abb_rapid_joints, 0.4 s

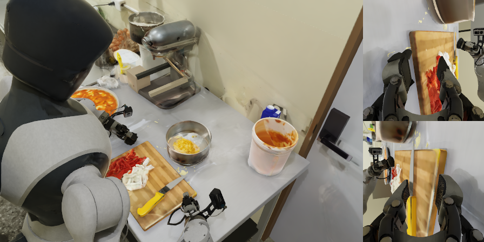R joints -108 -53 96 -111 4 -7 52, 331 -184 44, 47 79 -40, 10 -50 -86, 41. L joints 105 -43 -85 -105 -10 -15 -40, 337 202 42, 48 -78 -40, -10 -50 86, 37. Camera -80 -634 1010, 46 56 -68, 78 -62 2
T_ROB_R: MoveAbsJ [-107.9,-53.3,96.1,-110.8,3.7,-6.7,52.3], vmax, fine, tool0;
T_ROB_R: g_MoveTo 41.4;
T_ROB_L: MoveAbsJ [105.3,-43.3,-84.6,-104.6,-10.5,-15.3,-39.8], vmax, fine, tool0;
T_ROB_L: g_MoveTo 36.6;

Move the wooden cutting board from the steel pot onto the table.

T_ROB_R: MoveAbsJ [-111.2,-49.6,105.6,-118.7,10.6,0.4,56.5], vmax, fine, tool0;
T_ROB_R: g_MoveTo 78.4;
T_ROB_L: MoveAbsJ [113.8,-36.8,-96.4,-113.3,-19.0,-10.8,-42.1], vmax, fine, tool0;
T_ROB_L: g_MoveTo 74.5;
